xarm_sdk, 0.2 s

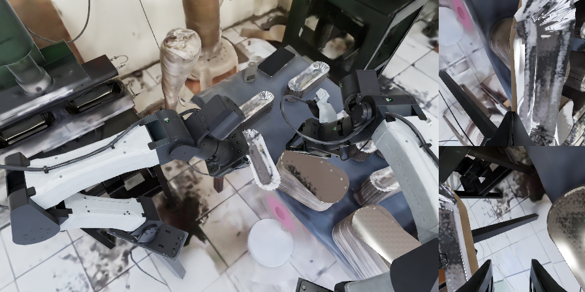R 272 -41 221, 2 59 -81, 38 -75 -54, 31. L 198 58 209, 39 -50 -77, 48 -61 63, 0. Camera -120 1 790, 49 19 -85, 36 -93 0
right.set_servo_cartesian([272.3, -41.0, 221.1, -146.4, -13.5, 17.7])
right.set_gripper_position(266)
left.set_servo_cartesian([198.4, 58.5, 208.9, 140.7, 0.2, 38.0])
left.set_gripper_position(1)

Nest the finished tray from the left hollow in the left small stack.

right.set_servo_cartesian([238.6, -33.1, 240.3, -138.1, -14.1, 25.0])
right.set_gripper_position(256)
left.set_servo_cartesian([198.5, 58.5, 208.8, 140.7, 0.2, 38.1])
left.set_gripper_position(0)
